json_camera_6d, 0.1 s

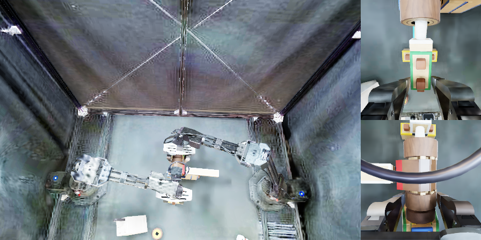R -16 207 1155, -11 70 71, -99 -11 -5, 54. L -29 361 1055, -1 45 89, 100 8 -3, 31. Camera 1246, 2 -44 -90
{"right": {"position": [-0.016, 0.207, 1.155], "rotation": [-0.047, 0.706, -0.707, -0.992, -0.114, -0.048], "gripper": 0.054}, "left": {"position": [-0.029, 0.361, 1.055], "rotation": [0.080, -0.891, 0.447, 0.997, 0.075, -0.028], "gripper": 0.031}}

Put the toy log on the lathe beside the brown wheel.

{"right": {"position": [-0.014, 0.205, 1.157], "rotation": [-0.054, 0.708, -0.704, -0.993, -0.114, -0.039], "gripper": 0.013}, "left": {"position": [-0.030, 0.361, 1.059], "rotation": [0.080, -0.893, 0.442, 0.997, 0.081, -0.017], "gripper": 0.000}}
